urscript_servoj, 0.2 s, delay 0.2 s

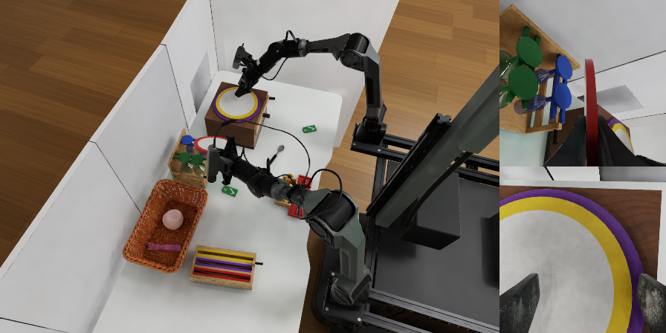R joints -7 113 -85 27 36 -29, 515 -305 165, 55 22 -81, 14 -98 -17, 68. L joints -30 109 -67 4 -18 -66, 486 37 226, 80 -49 -35, 4 -53 84, 6. Camera 206 568 1107, 15 -50 -85, -96 -29 0
servoj([-0.1275, 1.9799, -1.4781, 0.4765, 0.6215, -0.5003]) # right
rq_move(83) # right
servoj([-0.5205, 1.8984, -1.1646, 0.0774, -0.3163, -1.1450]) # left
rq_move(240) # left

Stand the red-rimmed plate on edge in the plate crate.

servoj([-0.1262, 1.9858, -1.4539, 0.4843, 0.5891, -0.5116]) # right
servoj([-0.4195, 1.7566, -1.1306, 0.0548, -0.0841, -0.9361]) # left
rq_move(254) # left
